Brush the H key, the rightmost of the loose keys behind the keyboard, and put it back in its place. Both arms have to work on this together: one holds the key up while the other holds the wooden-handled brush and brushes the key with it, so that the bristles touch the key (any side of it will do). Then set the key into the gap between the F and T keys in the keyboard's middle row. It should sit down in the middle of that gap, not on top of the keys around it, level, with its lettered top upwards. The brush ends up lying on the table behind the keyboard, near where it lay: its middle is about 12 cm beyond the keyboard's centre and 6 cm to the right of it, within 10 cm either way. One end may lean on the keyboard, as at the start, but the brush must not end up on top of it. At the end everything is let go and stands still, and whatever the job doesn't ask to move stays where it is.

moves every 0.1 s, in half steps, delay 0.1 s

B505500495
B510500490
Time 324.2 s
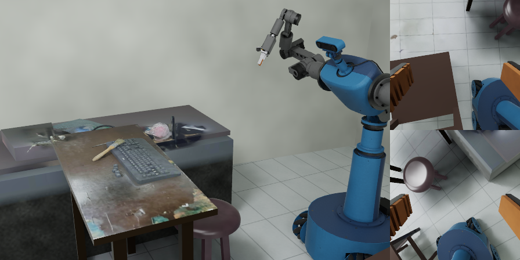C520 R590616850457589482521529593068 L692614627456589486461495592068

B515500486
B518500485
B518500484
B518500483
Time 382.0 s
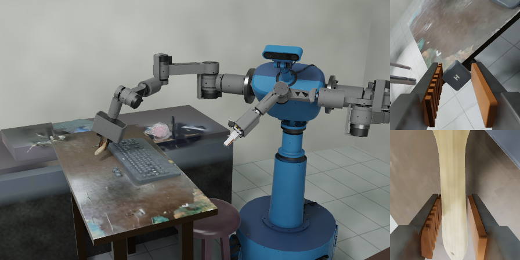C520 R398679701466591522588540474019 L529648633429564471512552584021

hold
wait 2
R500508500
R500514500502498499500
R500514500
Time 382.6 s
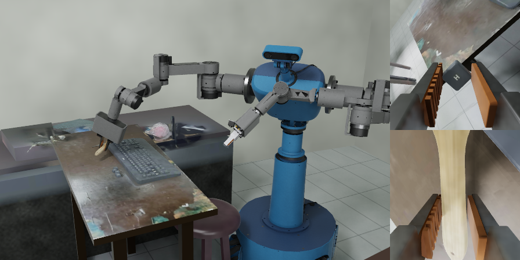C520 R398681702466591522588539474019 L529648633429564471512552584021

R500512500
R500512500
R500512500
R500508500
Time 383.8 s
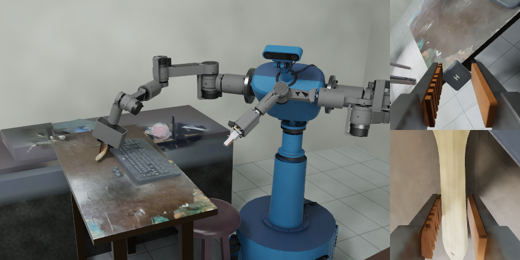C520 R398686702466591523589539475019 L529648633429564471512552584021

R500504500
R500504500
R500504500
R500506500
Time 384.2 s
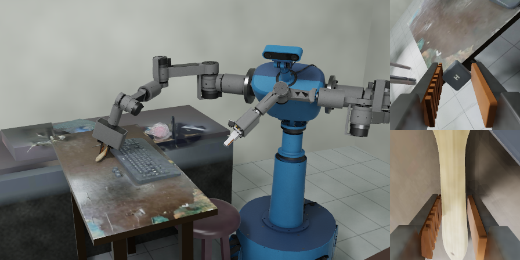C520 R398687702466591523589539475019 L529648633429564471512552584021

R500506500
R500504500
R500504500
hold
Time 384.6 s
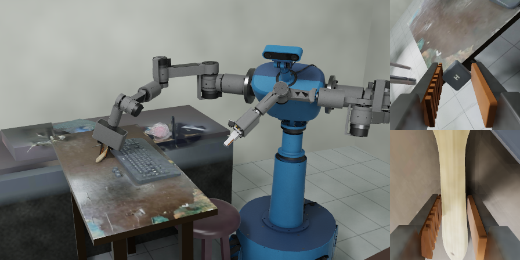C520 R398688702466591523589539475019 L529648633429564471512552584021

hold
hold
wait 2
R500502500501500502514
R499502498501500502510
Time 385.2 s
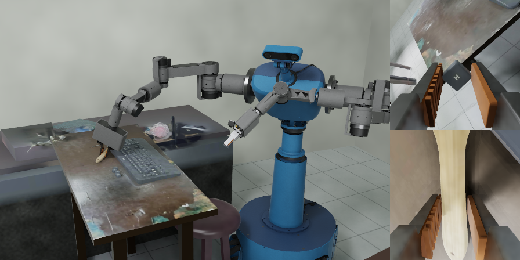C520 R398688702465591523588540475024 L529648633429564471512552584021

R503490496
R510480493
R511478495
R512476492
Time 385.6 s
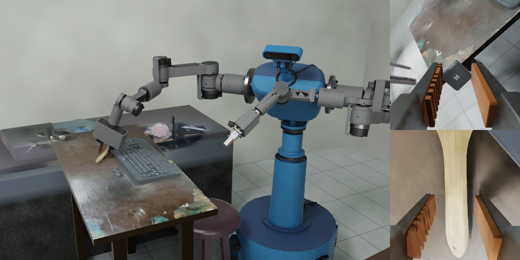C520 R399686701465591523588540475030 L529648633429564471512552584021

R510476493
R510476493
R510476493
R510476493
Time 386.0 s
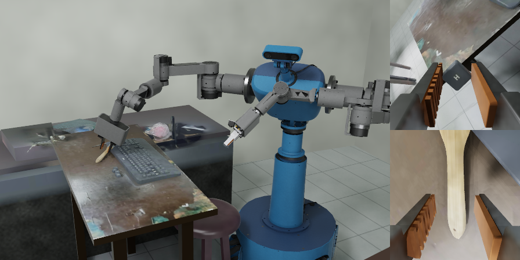C520 R401681700465591523588540475030 L529648633429564471512552584021

R506486495
R504496498
hold
hold
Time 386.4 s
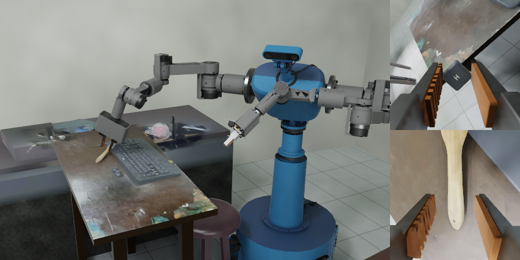C520 R402678699465591523588540475030 L529648633429564471512552584021

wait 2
R502498499
R506486495498492496500
R515470489497484493500
R524454484496478491500
R531442481493470490500
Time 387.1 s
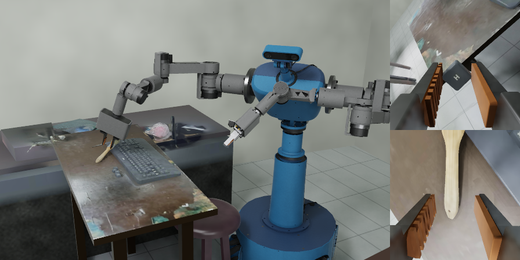C520 R405674697467592519591537483030 L529648633429564471512552584021

R536430483492462488500
R544418486492454488500
R553412490490450489500
R561408498491444491500
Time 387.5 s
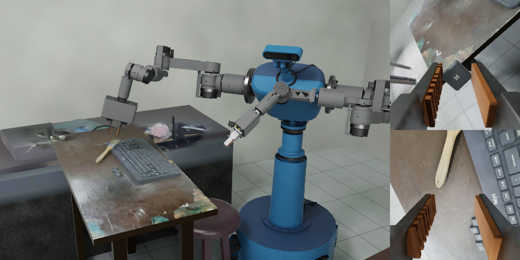C520 R414658693472596503595528512030 L529648633429564471512552584021

R569404505491438495500
R575406513490434498500
R577410523492432502500
R580416533494430505500
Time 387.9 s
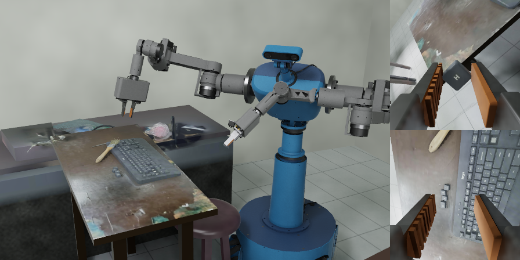C520 R430638694478596485579527556030 L529648633429564471512552584021

R582424541494428510500
R581434545494428516500
R578448552495432518500
R574458553496434520500
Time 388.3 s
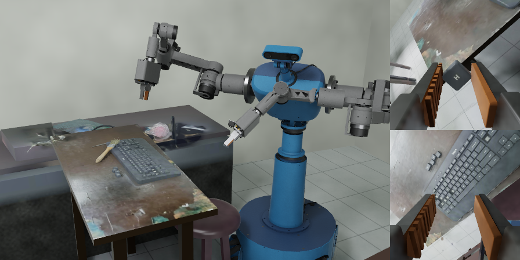C520 R447622703482594471534534588030 L529648633429564471512552584021

R568470554500438522500
R560480551500444524500
R554488547500448522500
R545494543501454520500
